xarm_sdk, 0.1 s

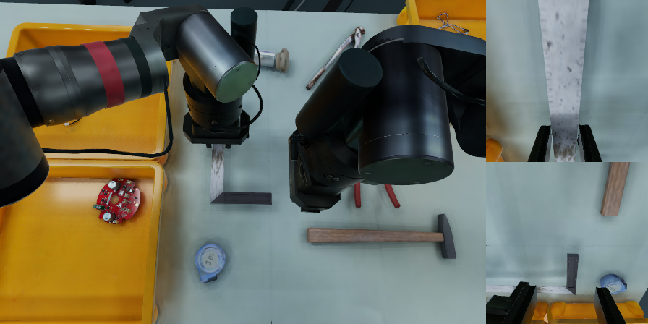R 253 -69 147, -3 14 -99, -100 1 3, 52. L 355 67 37, -14 0 -99, -1 -100 0, 25. Camera 142 34 612, 29 -3 -96, 0 -100 3
right.set_servo_cartesian([252.8, -69.3, 147.3, 178.0, 8.0, -90.7])
right.set_gripper_position(826)
left.set_servo_cartesian([355.4, 67.1, 36.9, -179.9, 8.1, -0.3])
left.set_gripper_position(394)

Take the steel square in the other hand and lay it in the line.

right.set_servo_cartesian([252.8, -79.2, 147.3, 177.9, 8.1, -90.6])
right.set_gripper_position(845)
left.set_servo_cartesian([354.1, 68.9, 22.8, -179.9, 8.2, -0.2])
left.set_gripper_position(0)
